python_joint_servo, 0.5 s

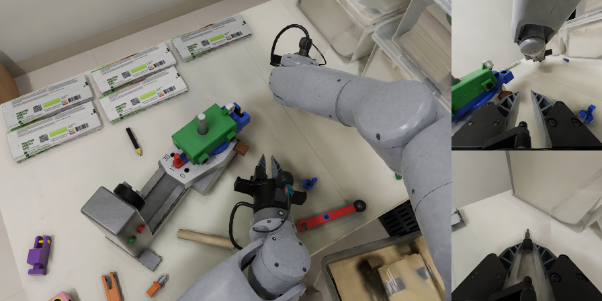R joints -21 -61 -32 -34 145 -8 -35, 621 -469 15, 54 -56 -63, -72 -69 0, 16. L joints 60 -85 -2 -88 -36 21 55, 385 -215 85, 83 -44 -33, -53 -80 -28, 18. Camera 117 23 809, 41 -21 -89, -47 -89 0
right.servo_j([-0.372, -1.070, -0.561, -0.586, 2.534, -0.141, -0.617])
right.gripper.move(0.016)
left.servo_j([1.052, -1.486, -0.031, -1.541, -0.634, 0.359, 0.953])
left.gripper.move(0.018)

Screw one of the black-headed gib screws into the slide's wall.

right.servo_j([-0.239, -0.932, -0.602, -0.882, 2.464, -0.209, -0.702])
right.gripper.move(0.000)
left.servo_j([0.939, -1.343, 0.004, -1.694, -0.643, 0.479, 0.807])
left.gripper.move(0.026)
